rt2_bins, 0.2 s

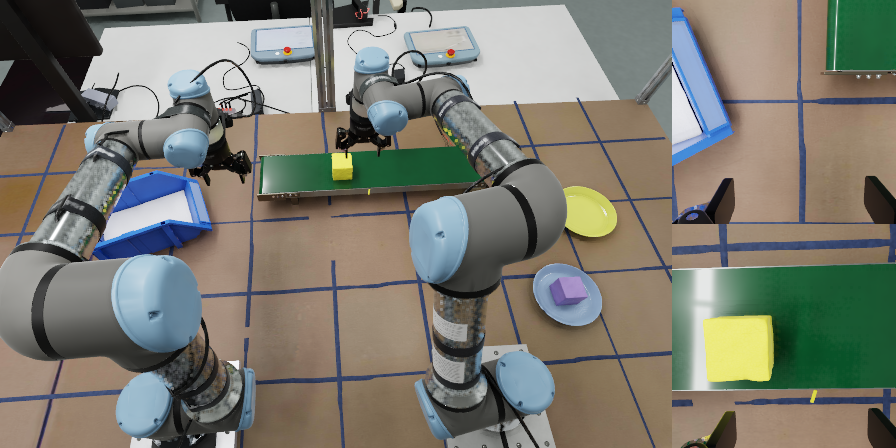R 633 -107 198, 0 1 -100, 0 -100 -1, 88. L 529 260 244, 0 0 -100, 1 -100 0, 87. Camera -124 -11 1096, 51 -1 -86, -5 -100 -2

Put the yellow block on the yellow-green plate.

0 136 139 130 128 128 128 1 128 128 128 128 128 128 1
